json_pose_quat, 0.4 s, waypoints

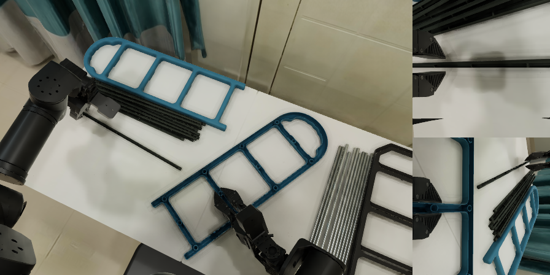R 332 63 19, 42 72 -55, 86 -50 0, 16. L 393 586 30, 4 40 -92, -100 9 0, 20. Camera 150 28 888, 35 16 -92, 42 -91 0
{"right": {"position": [0.332, 0.063, 0.019], "rotation": [0.236, -0.764, -0.439, -0.409], "gripper": 0.016}, "left": {"position": [0.393, 0.586, 0.030], "rotation": [0.151, -0.659, 0.724, 0.140], "gripper": 0.020}}

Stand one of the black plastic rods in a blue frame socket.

{"right": {"gripper": 0.001}, "left": {"position": [0.394, 0.586, 0.014], "rotation": [0.153, -0.658, 0.724, 0.139], "gripper": 0.019}}
